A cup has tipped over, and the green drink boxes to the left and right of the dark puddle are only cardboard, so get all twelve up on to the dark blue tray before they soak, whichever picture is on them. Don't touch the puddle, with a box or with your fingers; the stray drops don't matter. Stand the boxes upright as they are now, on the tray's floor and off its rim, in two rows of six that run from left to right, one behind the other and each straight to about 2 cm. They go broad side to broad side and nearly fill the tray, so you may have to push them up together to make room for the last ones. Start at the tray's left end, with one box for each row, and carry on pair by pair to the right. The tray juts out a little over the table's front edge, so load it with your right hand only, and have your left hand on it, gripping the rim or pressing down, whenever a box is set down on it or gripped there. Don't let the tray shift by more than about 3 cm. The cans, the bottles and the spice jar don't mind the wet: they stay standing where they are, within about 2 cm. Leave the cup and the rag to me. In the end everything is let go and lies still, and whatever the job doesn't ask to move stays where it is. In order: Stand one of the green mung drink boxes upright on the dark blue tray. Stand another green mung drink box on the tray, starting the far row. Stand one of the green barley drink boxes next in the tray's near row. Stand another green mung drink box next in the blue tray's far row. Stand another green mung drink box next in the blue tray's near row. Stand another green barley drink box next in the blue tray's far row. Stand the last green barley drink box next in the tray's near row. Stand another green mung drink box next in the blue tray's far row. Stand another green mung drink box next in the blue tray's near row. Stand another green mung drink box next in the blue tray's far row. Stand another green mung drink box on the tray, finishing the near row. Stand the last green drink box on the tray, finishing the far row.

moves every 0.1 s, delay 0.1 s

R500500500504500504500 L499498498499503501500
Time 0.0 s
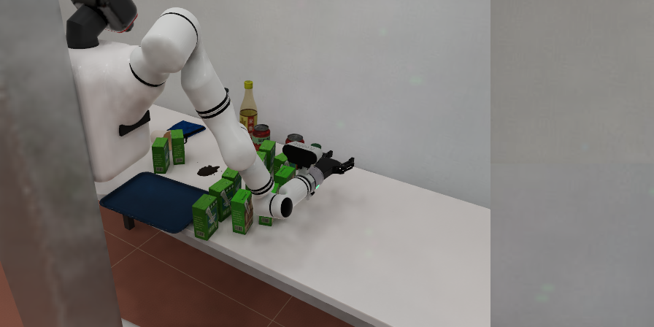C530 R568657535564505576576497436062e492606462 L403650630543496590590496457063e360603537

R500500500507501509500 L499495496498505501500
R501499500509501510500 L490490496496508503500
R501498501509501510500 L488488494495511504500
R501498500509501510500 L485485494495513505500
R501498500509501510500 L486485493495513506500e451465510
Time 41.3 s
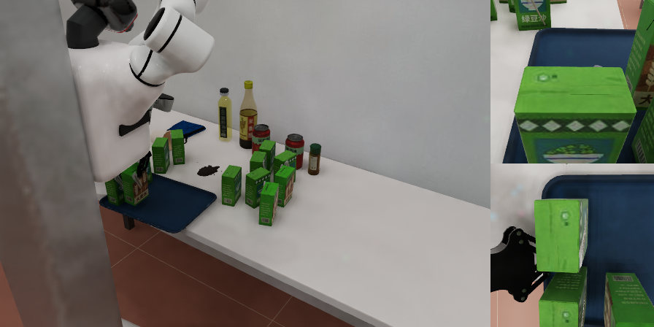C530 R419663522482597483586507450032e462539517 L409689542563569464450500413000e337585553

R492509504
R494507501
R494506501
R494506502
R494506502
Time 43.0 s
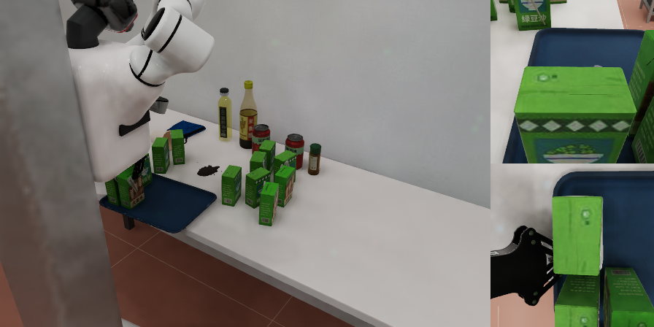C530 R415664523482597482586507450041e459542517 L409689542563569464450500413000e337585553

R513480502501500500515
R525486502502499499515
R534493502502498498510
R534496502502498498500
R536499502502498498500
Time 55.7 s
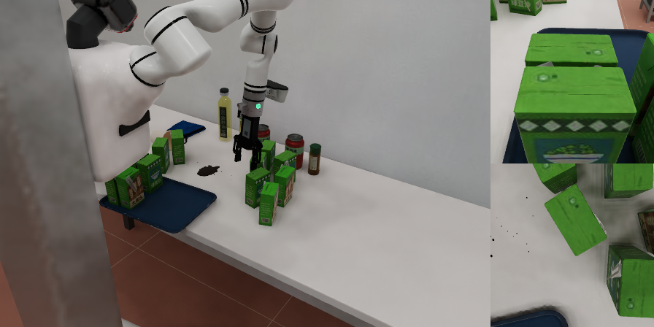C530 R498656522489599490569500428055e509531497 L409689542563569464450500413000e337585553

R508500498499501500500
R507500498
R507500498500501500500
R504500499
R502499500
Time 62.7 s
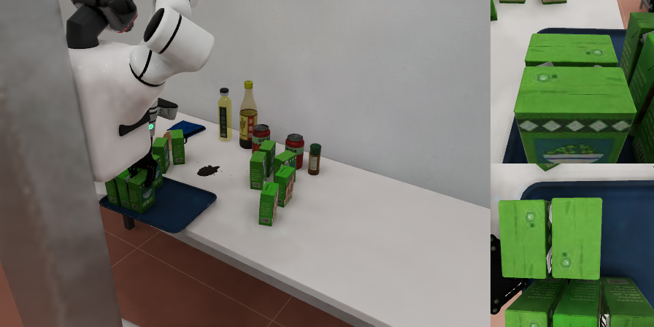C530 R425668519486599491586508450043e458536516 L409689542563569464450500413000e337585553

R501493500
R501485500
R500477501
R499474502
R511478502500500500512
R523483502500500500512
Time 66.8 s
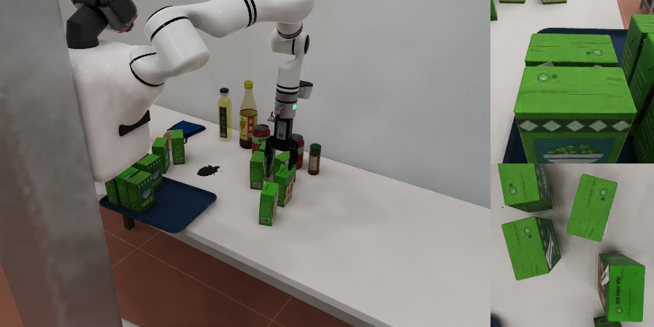C530 R522656520496600492588500452055e517536489 L409689542563569464450500413000e337585553

hold
hold
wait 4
R504509508
R508517516
R508525516
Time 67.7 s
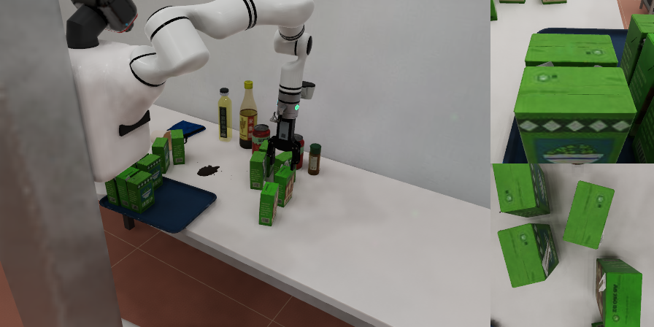C530 R524658523496600493588500452055e516539490 L409689542563569464450500413000e337585553

R504528511
R501521505
R498516502
R499514501
R499509500500500499460
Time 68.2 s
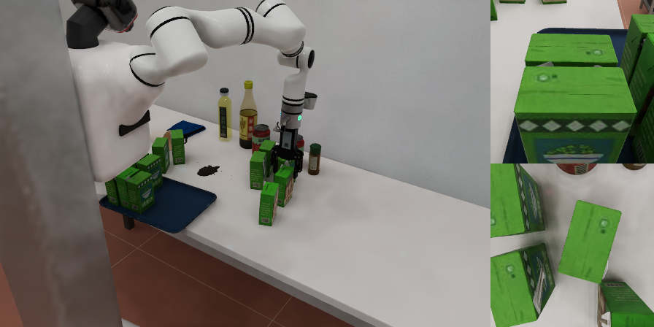C530 R527667527495600493588500452055e514551495 L409689542563569464450500413000e337585553

R499504500500500499460
R501500500500499499460
R502499501500500500466
R502499501500500500467
R502499501500500500468
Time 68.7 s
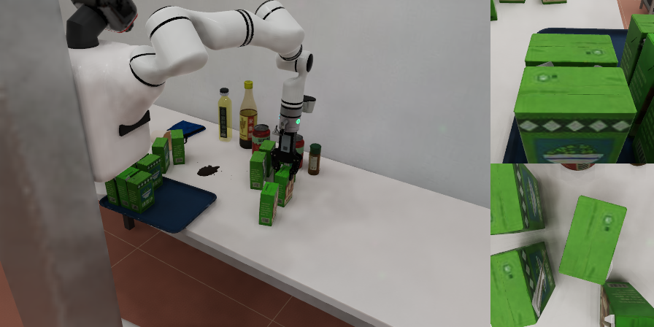C530 R526669527496600492588500452033e514552495 L409689542563569464450500413000e337585553

R500495500500500500468
R500491501
R502483502
R503477502
R503484501
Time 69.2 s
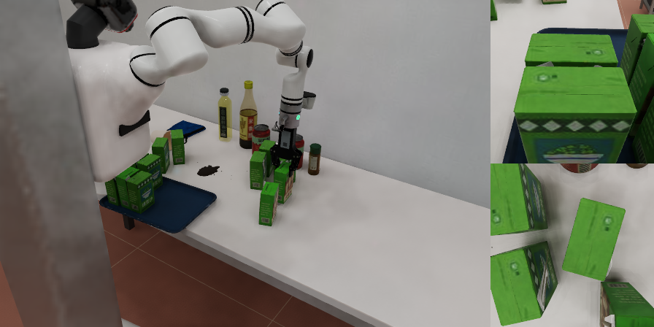C530 R526665527495600492588500452032e514549495 L409689542563569464450500413000e337585553

R503493501
R502498500
R502498500
R502498500
R502499500
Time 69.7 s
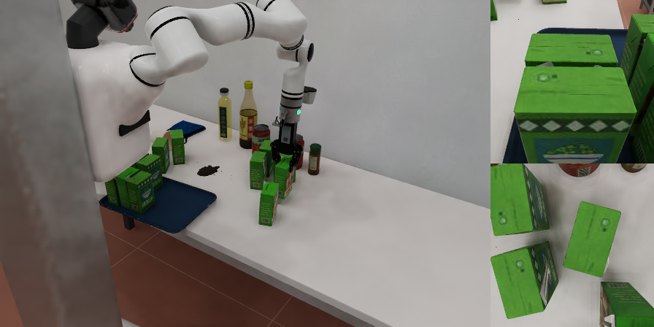C530 R526662527495600492588500452032e514546494 L409689542563569464450500413000e337585553

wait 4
R488500501 L499501500
R475500503 L499502500
R465499505
R466499507
R466499506
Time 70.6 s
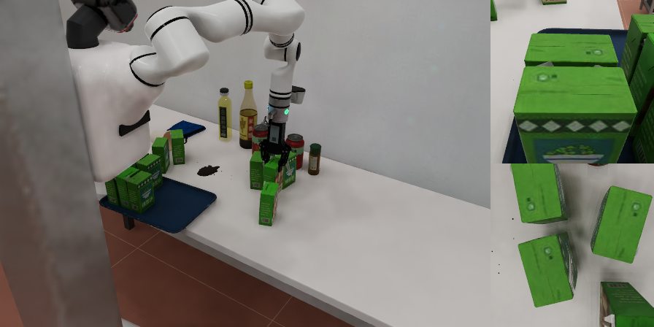C530 R516662528495600492587500451032e512543496 L409689542563569464450500413000e337586553

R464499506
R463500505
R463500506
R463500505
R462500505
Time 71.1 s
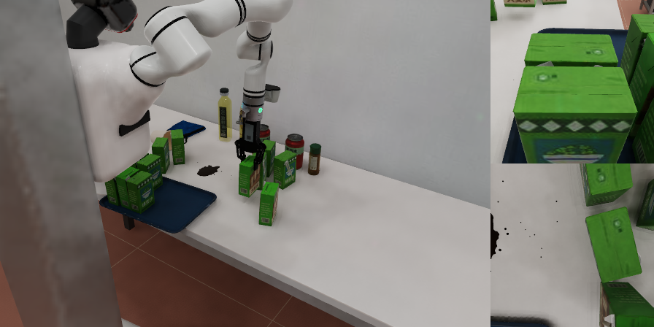C530 R499662530496600492587500450032e505538502 L409689542563569464450500413000e337586553

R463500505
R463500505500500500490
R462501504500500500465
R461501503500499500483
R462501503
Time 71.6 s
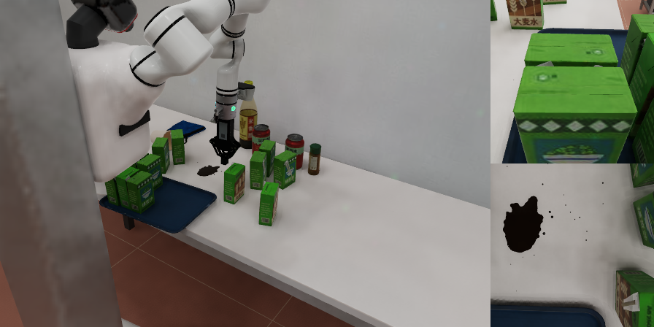C530 R481662532496600492586500450000e496535508 L409689542563569464450500413000e337586553

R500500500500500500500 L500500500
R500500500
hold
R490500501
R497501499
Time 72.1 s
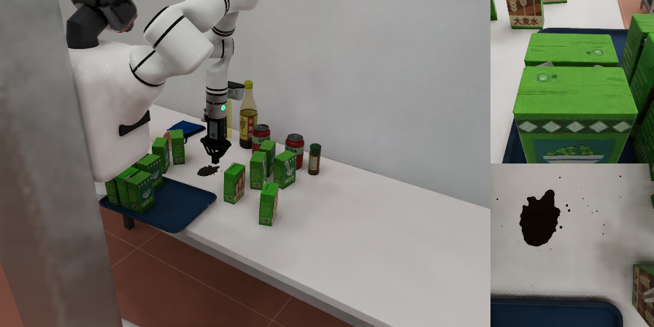C530 R476662533496600493586499450000e492534510 L409689542563569464450500413000e337586553

R498501499
R498501499
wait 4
R503491497
R507482494
R513482493501500500540
R515489492501499500540
R515494492500499500540
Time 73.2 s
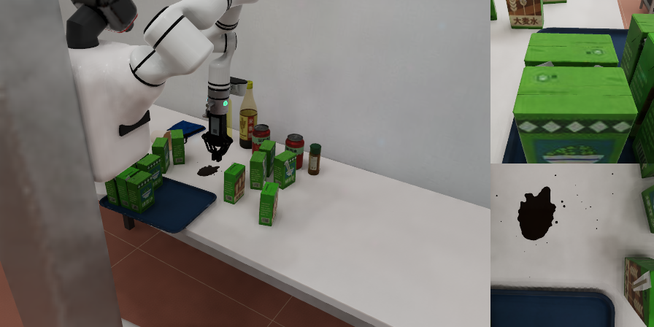C530 R478657530496600492587500450018e494530508 L409689542563569464450500413000e337585553

R510497495500500500528
R509498495500500500515
R508499494500500500506
R509499495
R508499495
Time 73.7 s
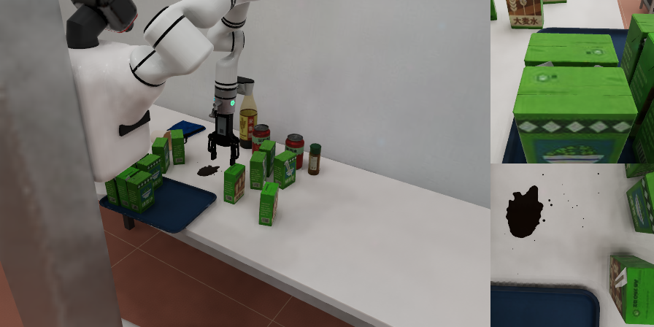C530 R482656527495600492587500450055e497528505 L409689542563569464450500413000e337585553

R509500496
R508500495
R507500496
R505499498
R503500500
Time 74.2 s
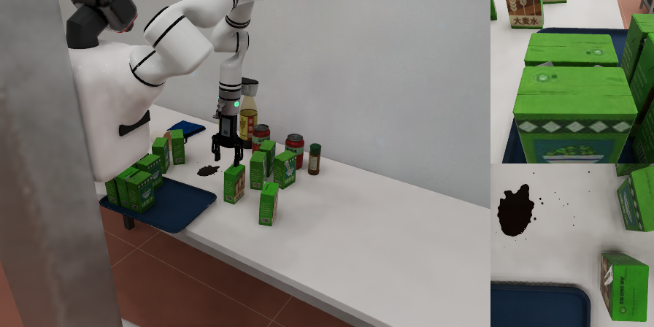C530 R485656525495600492587500450055e499528503 L409689542563569464450500413000e337585553

R502500500
R502500499
R502500499
R502500500
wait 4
R506508507
R511516515
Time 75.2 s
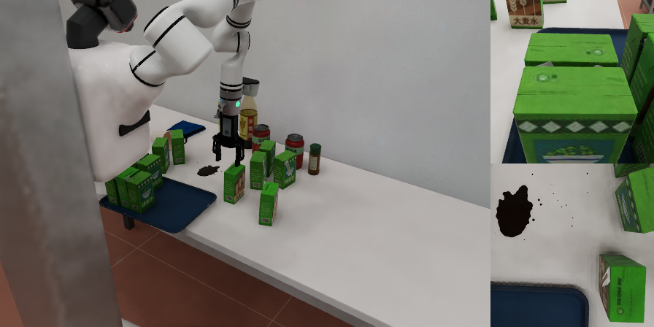C530 R486656526496600493587500451055e500529503 L409689542563569464450500413000e337585553

R508525515
R504527509
R500520503
R498515501
R498514501
